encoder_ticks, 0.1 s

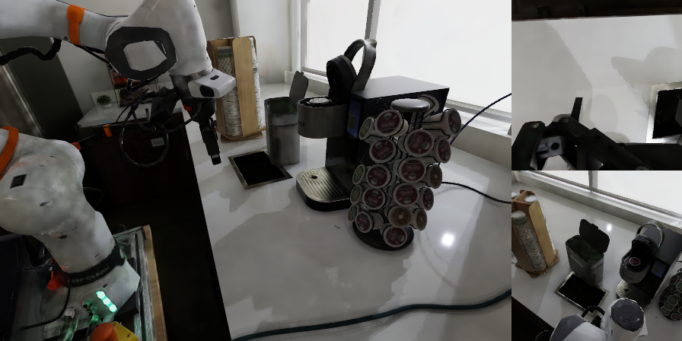R joints 1 -46 1 -159 8 121 9, 336 38 221, 11 12 -99, 19 97 14, 88. Camera 204 -541 495, 33 80 -49, 90 -43 -9
2064,1525,2056,235,2144,3422,2155,88

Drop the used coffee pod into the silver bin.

2062,1556,2067,276,2138,3420,2168,67
